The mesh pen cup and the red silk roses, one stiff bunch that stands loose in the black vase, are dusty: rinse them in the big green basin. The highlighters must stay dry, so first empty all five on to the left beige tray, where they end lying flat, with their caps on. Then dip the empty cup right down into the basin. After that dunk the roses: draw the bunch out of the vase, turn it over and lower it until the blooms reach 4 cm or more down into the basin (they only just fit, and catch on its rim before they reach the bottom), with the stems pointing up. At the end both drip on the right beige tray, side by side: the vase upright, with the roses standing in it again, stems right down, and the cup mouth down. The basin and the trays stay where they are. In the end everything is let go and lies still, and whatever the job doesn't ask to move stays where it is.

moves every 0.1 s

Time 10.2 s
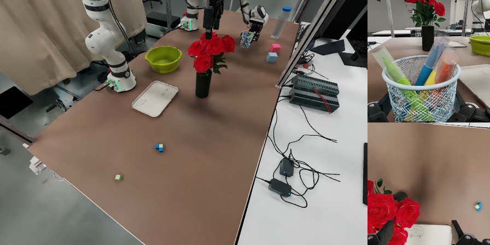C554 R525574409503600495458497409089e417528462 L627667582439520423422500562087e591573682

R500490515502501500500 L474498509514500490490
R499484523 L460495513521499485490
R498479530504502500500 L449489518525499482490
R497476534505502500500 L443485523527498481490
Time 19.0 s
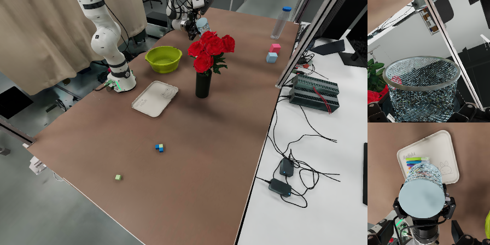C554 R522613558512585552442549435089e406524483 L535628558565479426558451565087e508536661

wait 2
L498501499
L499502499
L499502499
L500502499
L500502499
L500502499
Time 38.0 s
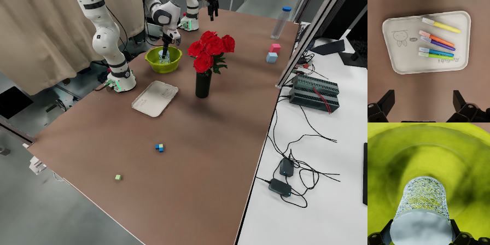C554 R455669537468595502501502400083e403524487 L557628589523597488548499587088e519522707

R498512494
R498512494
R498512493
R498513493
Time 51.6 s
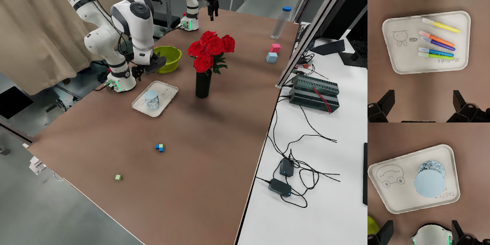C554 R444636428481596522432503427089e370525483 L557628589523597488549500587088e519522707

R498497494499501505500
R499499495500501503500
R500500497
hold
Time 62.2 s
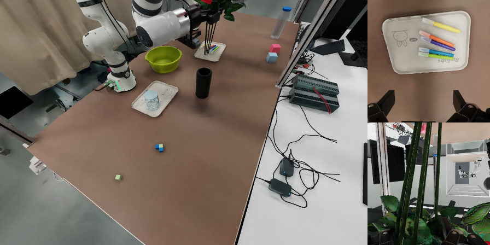C554 R532561444574500567433499574065e394522472 L557628589523597488549499587088e519522707

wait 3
R501500500e500500500
R501501503499499499490e501500500
R501504506497498498490e502500499
R502507511495497497490e503500499
R502510515492495495490e505500498
R502514519489494493490e506501497
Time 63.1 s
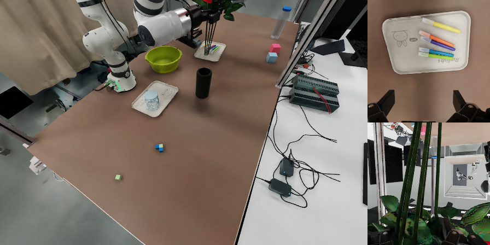C554 R532563447573502569431502573065e394522472 L557628589523597488549499587088e519522707

R503517523487492491490e508501496
R503520526486491489490e510501494
R503522529486489488490e512501492
R502524533485487486490e515502491
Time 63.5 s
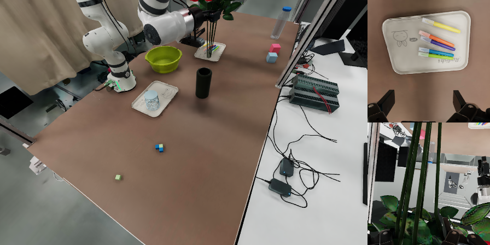C554 R532567454568506573427515567065e395522473 L557628589523597488549499587088e519522707

R501525537484485484490e516502490
R500526540484484482490e518503489
R499527542484482481490e518503489
R497528543484481479490e519503488
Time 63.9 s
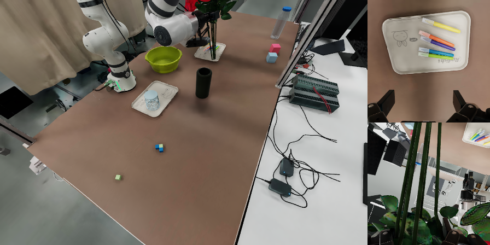C554 R531576467557511581422537550065e399523472 L557628589523597488549499587088e519522707

R495528545484480478490e520504488
R493527547485479476490e521504488
R491527549486477474490e521504488
R488526550487476472490e522505487
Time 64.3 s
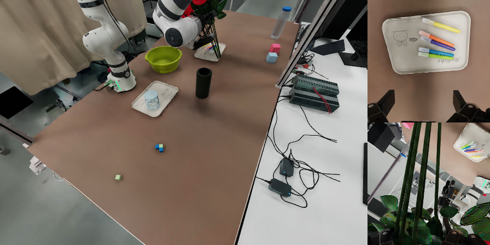C554 R528584482543515589424560527065e402523470 L557628589523597488549499587088e519522707

R486526550488475470490e523505487
R484525550490474469490e523506487
R481524550492473468490e524506487
R479522550494472467490e525507487
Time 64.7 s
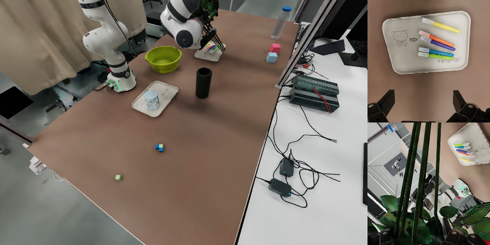C554 R523592495527517595438578504065e406524469 L557628589523597488549499587088e519522707

R477521549496472465490e525508487
R475519547498471464490e525508487
R473518546500471464490e526508487
R471516544503471464490e526509487
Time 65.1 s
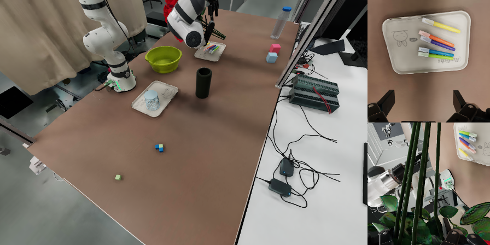C554 R513600512504518598471594483065e410525468 L557628589523597488549499587088e519522707

R470514541506471463490e525509487
R468511538509471463490e525510486
R467509535511471463490e525510486
R466507532513472464490e525510487
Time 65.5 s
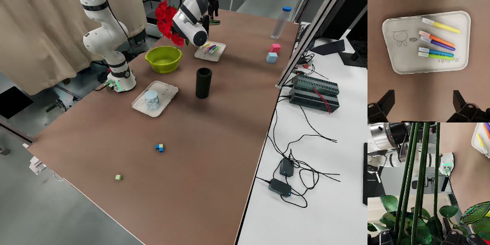C554 R503605524485518597504598482065e414526467 L557628589523597488549499587088e519522707

R466505530516472464490e524511487
R465503527518473465490e524511488
R465502525520473466490e523511488
R466500523522474467490e523511488
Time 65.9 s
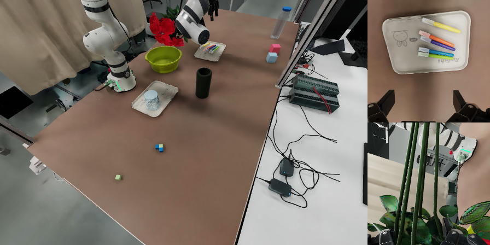C554 R489608535462515591541591502065e419528466 L557628589523597488549499587088e519522707

R466499521524475469490e523511489
R467497519525476470490e522512489
R468496517526477471490e522512490
R469495515527477473490e521512490
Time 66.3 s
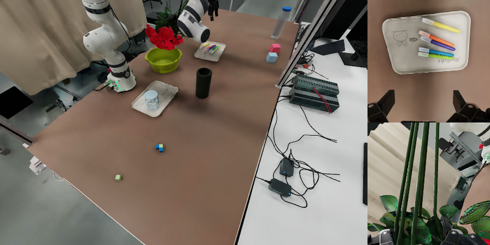C554 R477610541446512583561574529065e422530465 L557628589523597488549499587088e519522707

R471494513528478474490e521512490
R473493511528479476490e521512491
R475493509528481478490e520512491
R476492508528482480490e519511492
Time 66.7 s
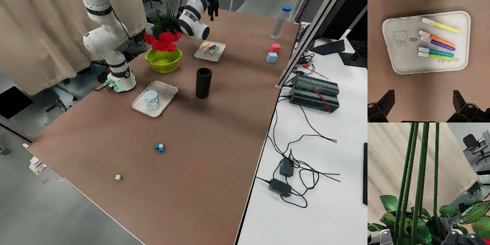C554 R468610544434510575567553552065e425531464 L557628589523597488549499587088e519522707

R478492507528483482490e518511492
R480492506527484483490e518511493
R482492505526485485490e517511493
R485491504524486486490e516510493
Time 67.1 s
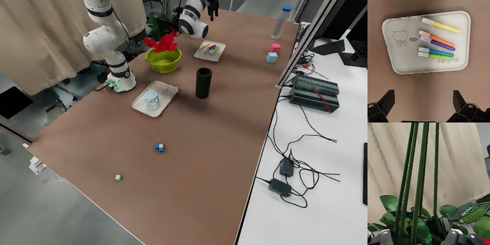C554 R460610546424507565564528572065e427532464 L557628589523597488549499587088e519522707

R487491502523488488490e515510494
R490491502521489490490e514509494
R492491501520490491490e513509495
R494491500518492493490e513509495
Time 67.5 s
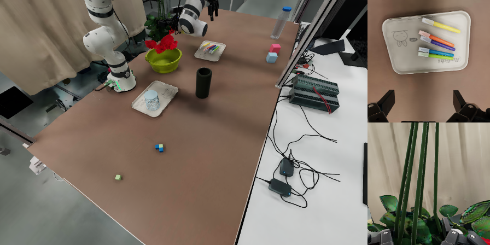C554 R455609547420506559560514579065e428533463 L557628589523597488549499587088e519522707

R496492500516493494490e512508495
R499492500513494496490e511507495
R501492500511496497490e510507496
R503492500509497498490
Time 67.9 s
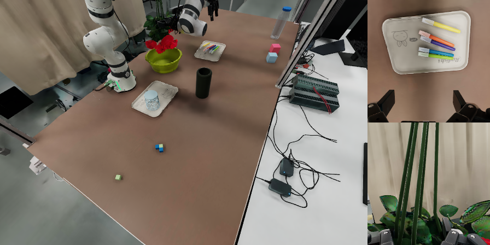C554 R454609547418505557557506582065e429534463 L557628589523597488549499587088e519522707

R504493500508497498490
R504493500508497499490
R504493500508497499490
R503494500507497499490
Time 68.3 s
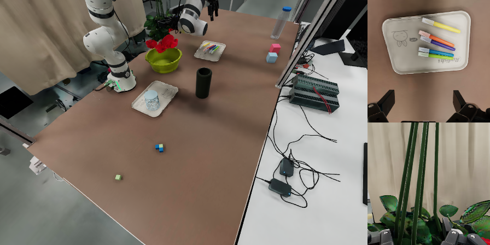C554 R454608547417504556556503583065e430534463 L557628589523597488549499587088e519522707

R503496500505498500490
R502498499
hold
hold
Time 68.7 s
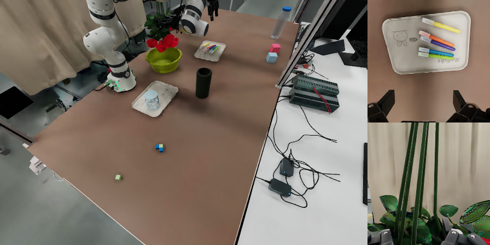C554 R455607547416501554554499584065e432536462 L557628589523597488549499587088e519522707

hold
hold
hold
hold
R498514501498501500490
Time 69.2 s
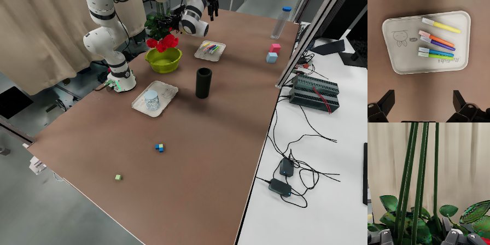C554 R455607547416501554554499584065e433536461 L557628589523597488549499587088e519522707

R497528502497502500490
R497537503497502500490
R498542505
R498543505
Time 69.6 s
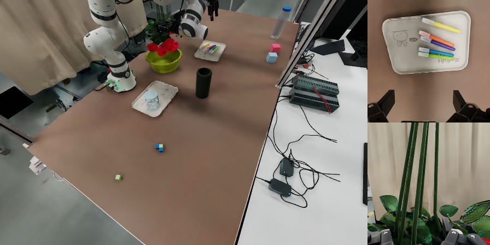C554 R454615546416503554554501584065e435538461 L557628589523597488549499587088e519522707

R500543505
R500540505
R500536505
R500530506
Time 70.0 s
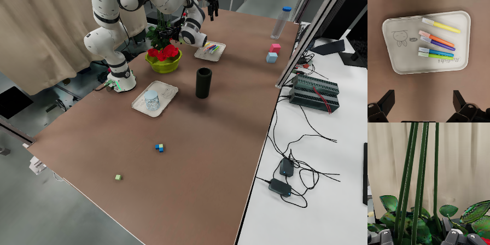C554 R454625546416502554554502584065e441543459 L557628589523597488549499587088e519522707

R501526506
R501518506
R501512505
R502508505
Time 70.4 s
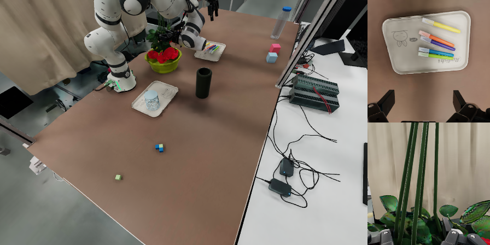C554 R454629546416501555555502584065e444546458 L557628589523597488549499587088e519522707

R502507505
R502507505500501499525
R502507505500501499525
R501506504500501499525
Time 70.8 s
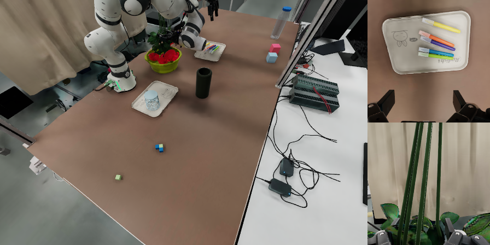C554 R454630547416502555555502584076e444546458 L557628589523597488549499587088e519522707

R501504503500501499517
R501502502500501499508
hold
hold
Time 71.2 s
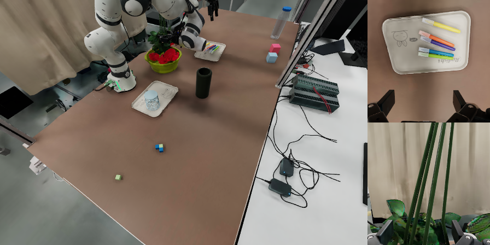C554 R454631548417502555555501583089e445546457 L557628589523597488549499587088e519522707

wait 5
R512499490
R525499482
R536498474
R531497478
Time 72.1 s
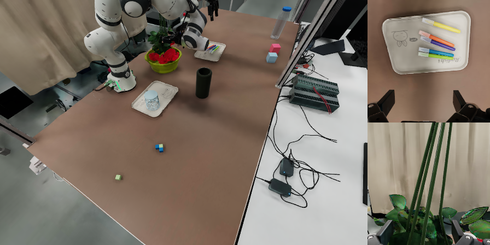C554 R460632544418506556557499582089e445547456 L557628589523597488549499587088e519522707

R532493476500499504500
R533491475500498505500
R538489472500498505500
R530490478499498505500
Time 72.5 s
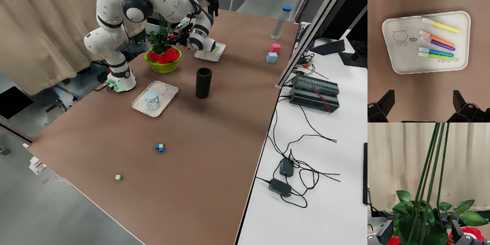C554 R469630538418506557557498582089e447551453 L557628589523597488549499587088e519522707

R527472479499498506500
R524455481499498506500
R521437483499497505500
R519424485499498504500
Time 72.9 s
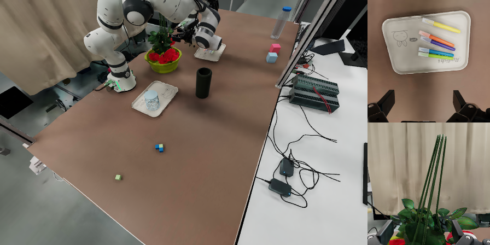C554 R477620533417503556556499583089e448552452 L557628589523597488549499587088e519522707

R512439491498499503500
R505460494497499502500
R499479497497499503500
R496487499498500504500
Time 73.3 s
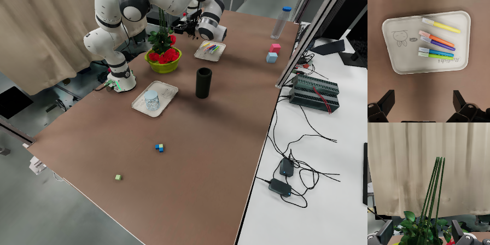C554 R480610531417505556556498583089e445549452 L557628589523597488549499587088e519522707

R496490499499500505500
R496490499499500505500
R497492499499500504500
R498495499
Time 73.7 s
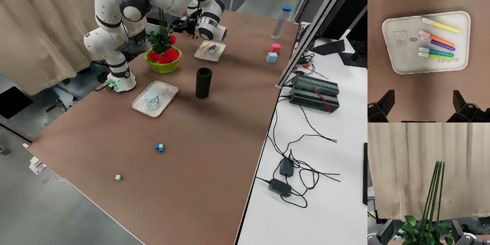C554 R479608531417502555555501583089e445549452 L557628589523597488549499587088e519522707

R499498499
hold
hold
hold
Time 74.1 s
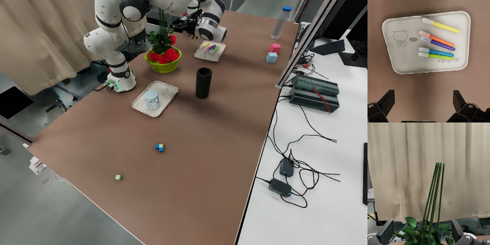C554 R479607531417501556556502583089e445549452 L557628589523597488549499587088e519522707

R498501501
R499501501
hold
hold
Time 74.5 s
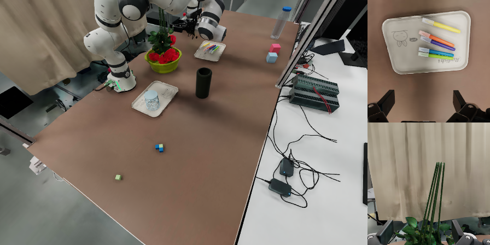C554 R479607531417502555555502583089e445548453 L557628589523597488549499587088e519522707

hold
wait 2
R502503499499501498500e498498500
R505511496494503495500e493493499
R512522489487507489500e484485499
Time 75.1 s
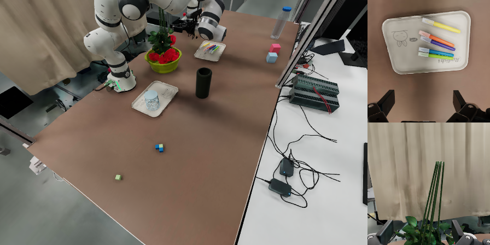C554 R479607531417503556556503583089e445548453 L557628589523597488549499587088e519522707

R520536479478512483500e473476500
R528548463469516477500e462468501
R535554446462519473500e452462505
R542556429457521470500e446458512
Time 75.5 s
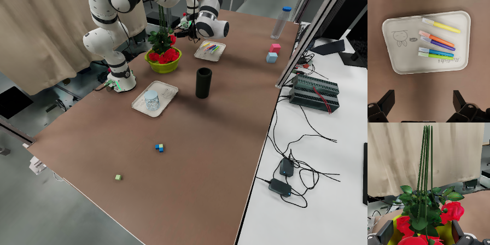C554 R489621520431536563570511571089e436541453 L557628589523597488549499587088e519522707

R547554412453522468500e442458521
R549547398451522467500e442460530
R548536387450520467500e443464537
R543523382451518468500e447469543
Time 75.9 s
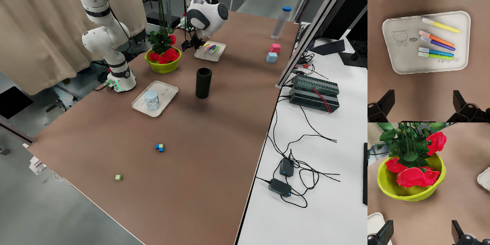C554 R505635490463580548587512547089e422531459 L557628589523597488549499587088e519522707

R537511383454516471500e454475546
R530501392458513474500e461481546
R522494407463510478500e469487543
R516491427470507483500e477491536
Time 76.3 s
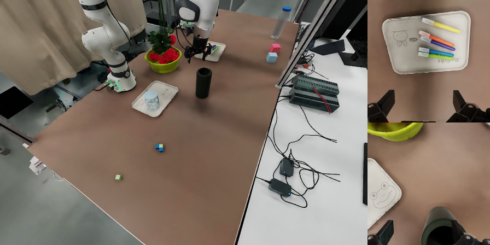C554 R515635458491598515595504532089e411525470 L557628589523597488549499587088e519522707

R511493452478505488500e485495527
R506498473486503493500e493498517
R505502487492502496500
R506504495495501497500
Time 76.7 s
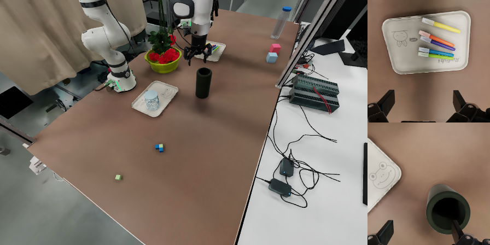C554 R515632450498600503596502528089e407524476 L557628589523597488549499587088e519522707

R507504497497500498500
R508504498498500498500
R508504498
R507504499
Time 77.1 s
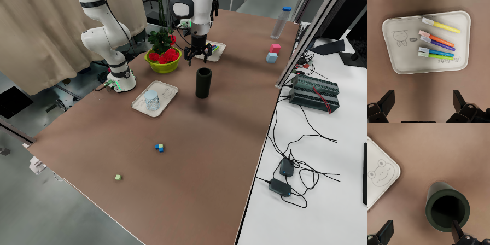C554 R515633449499600501596501528089e407524476 L557628589523597488549499587088e519522707

R505503500
R504502501
R503502501
R503501501
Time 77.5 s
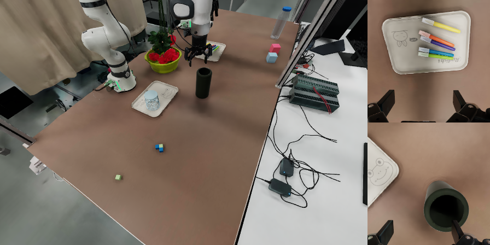C554 R516633449500600500596500528089e407524476 L557628589523597488549499587088e519522707

R502501501
hold
R502498501
R502498500
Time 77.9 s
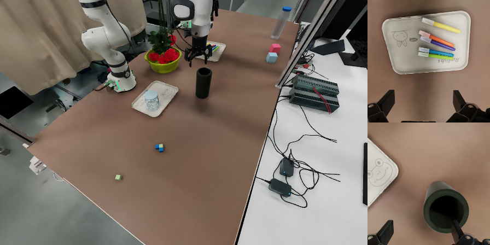C554 R517634449500600500596500528089e408524475 L557628589523597488549499587088e519522707

R501497500
R501498500
hold
hold
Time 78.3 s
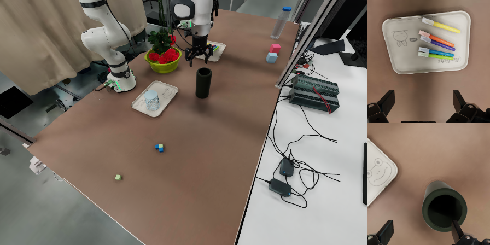C554 R517634449500600500596500528089e408524475 L557628589523597488549499587088e519522707

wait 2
R499515500500500501493
R499530499500500501493
R500534500500500500494
R501544501501500499463
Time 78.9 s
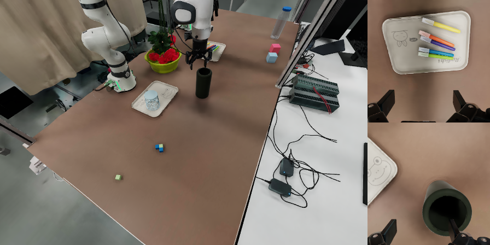C554 R517638448499600499596501528082e409525472 L557628589523597488549499587088e519522707

R501549502501500499462
R500539502501500499465
R500532504501500499476
R501525504500500499486
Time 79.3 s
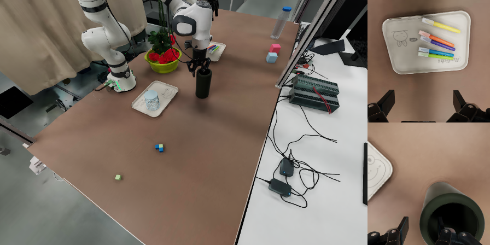C554 R517649448499600501596501528049e413527463 L557628589523597488549499587088e519522707

R500516503499500499460
R499511503499500499460
R499506503499500499460
R498504501499500499469
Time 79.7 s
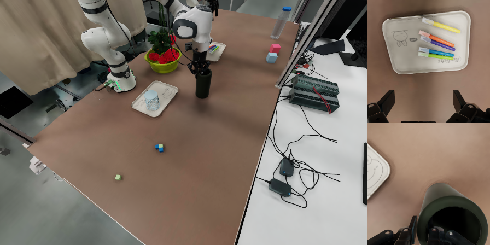C554 R518652448499600501596501528019e414528460 L557628589523597488549499587088e519522707

R498503501499500499479
R498504501499500499485
R498503501499500499485
R498503501499500499485
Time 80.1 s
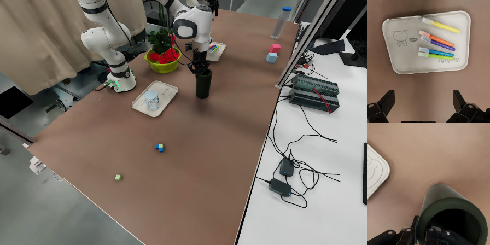C554 R518652448499600501596501528016e414527460 L557628589523597488549499587088e519522707

R498504501
R498504501
R498504501
R498503501
R498486501
R498469501
R498451501
R497435499
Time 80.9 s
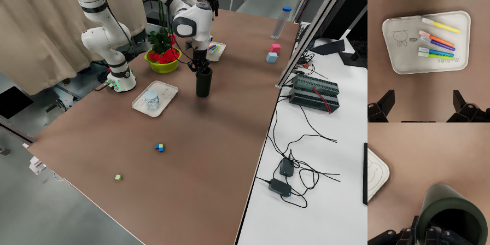C554 R518649449499600503597500526016e413527463 L557628589523597488549499587088e519522707

R497441497497498500490
R497454497497497499490
R497471498498497500490
R497482499
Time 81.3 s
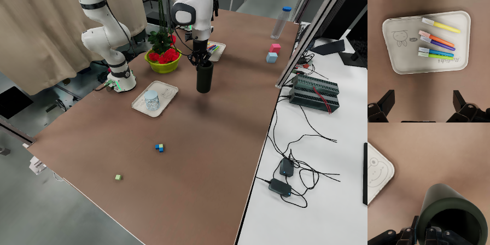C554 R518639449500600499597500526016e410525471 L557628589523597488549499587088e519522707

R497486499
R498487499
R499487499
R501488500
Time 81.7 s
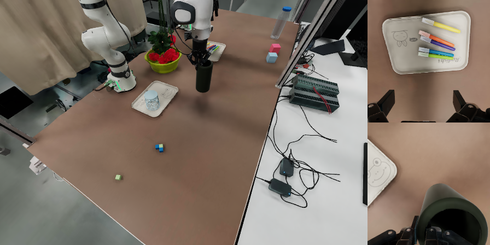C554 R517637449499600500596501528016e409524472 L557628589523597488549499587088e519522707

R501491501
R501496501
hold
R500502499
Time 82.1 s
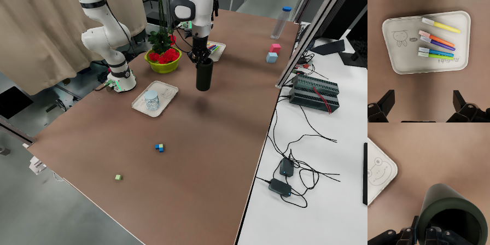C554 R517635449499600499596501529016e408524474 L557628589523597488549499587088e519522707

R500503499
R500502499
R500502500
R500502501
R500502501
R500502501501501500490e500500499
R498503501501503500490e500500501
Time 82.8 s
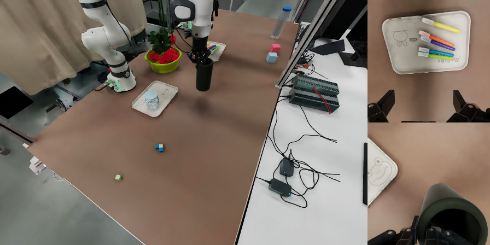C554 R517635449499600500596501528016e408524474 L557628589523597488549499587088e519522707

R496503502500506500490e499500503
R492502502499510501490e497499507
R489502503498515501490e495499511
R485500504497520502490e493498516
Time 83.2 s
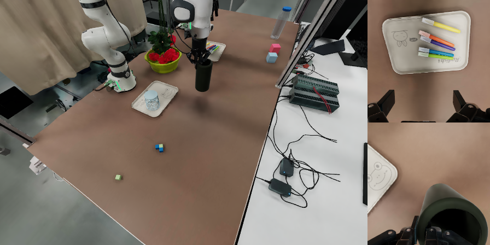C554 R516636449499600501597501523016e408524474 L557628589523597488549499587088e519522707

R482499504496524502490e490498522
R478498504495527502490e487498528
R475497503495530502490e485498532
R472496503494533503490e483499535
